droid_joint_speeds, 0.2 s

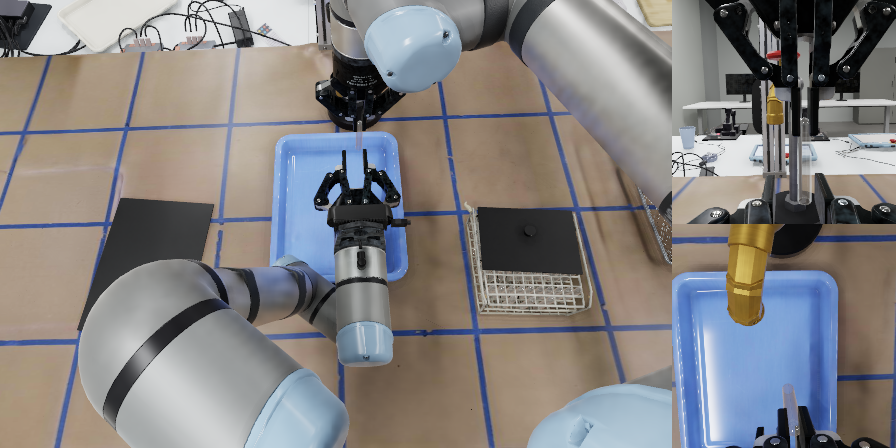R joints 108 -65 73 -99 -91 17, 604 -45 244, 0 0 -100, 1 -100 0, 10. L joints -129 -140 -105 66 129 0, 565 -36 200, 100 1 -1, 1 -100 0, 30. Camera 176 -17 806, 41 2 -91, -2 -100 -3

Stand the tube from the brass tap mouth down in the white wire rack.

[-0.17, -0.19, 0.28, -0.09, 0.00, -0.17, 1.00, 0.32, 0.31, -0.66, 0.36, -0.32, 0.00, 0.65]
